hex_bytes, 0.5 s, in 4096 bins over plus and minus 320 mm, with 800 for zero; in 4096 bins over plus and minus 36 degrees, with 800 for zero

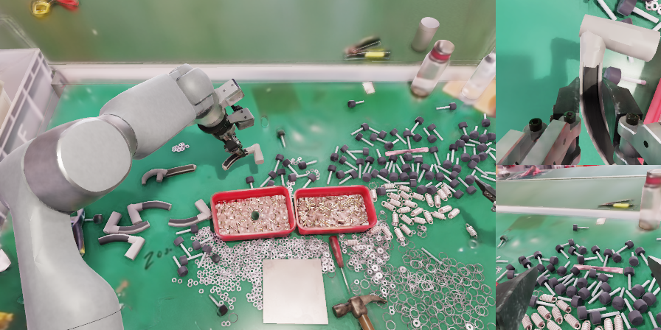R 544 686 422, -35 28 90, 93 0 36, 88. L -17 795 559, 34 93 16, 43 -1 -90, 18. Camera 904, 0 84 55, 100 0 0

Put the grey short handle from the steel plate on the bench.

8008008008008008000007747259DC8437EA743FFF
